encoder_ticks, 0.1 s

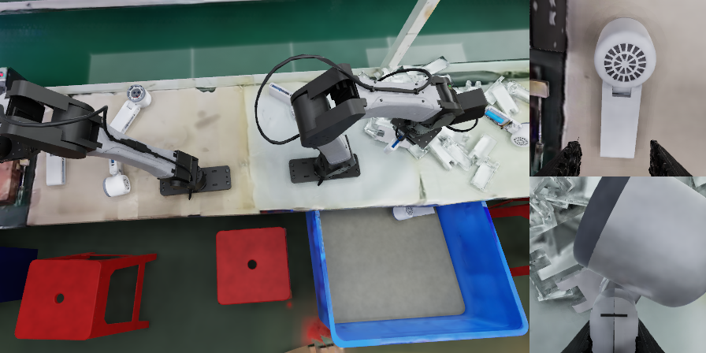R joints -85 66 46 -56 -12 -34, 55 -399 102, 22 -20 -95, -76 -65 -4, 20. L joints 82 120 107 -74 15 78, 94 590 120, 26 1 -97, 6 -100 1, 43. Camera -247 12 859, 27 -3 -96, -10 -100 0
1085,2801,2569,1406,1914,1660,20,2984,3412,3266,1202,2214,2940,43

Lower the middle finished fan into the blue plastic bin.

955,2828,2597,1418,1863,1547,0,2984,3412,3266,1202,2214,2940,44
